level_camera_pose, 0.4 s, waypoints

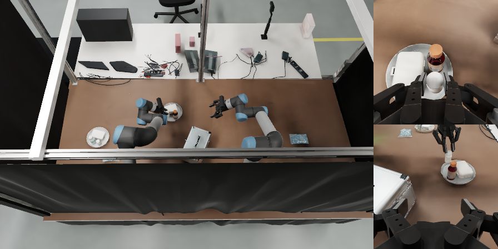R 185 1821 1025, -79 62 -2, -2 1 100, 85. L -169 1929 1082, 60 78 18, 28 1 -96, 27. Camera 2055, 0 89 45, 100 0 0
R546955506421562498498501600085 L458982520560578518528501404027

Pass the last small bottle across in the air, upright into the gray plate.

R546955506421562498498500600085 L462990522559579517528500404012
